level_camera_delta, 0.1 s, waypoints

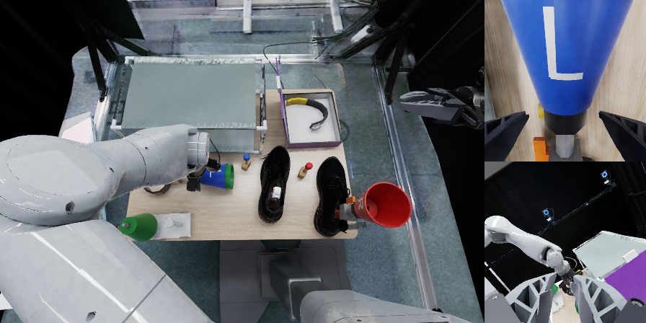R 322 381 247, -99 6 14, 15 54 83, 21. L -157 738 203, -10 100 1, -2 1 -100, 73. Camera 792, 0 95 32, 100 0 0

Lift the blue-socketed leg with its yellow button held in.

R500500500501500500501 L500507500500501500499
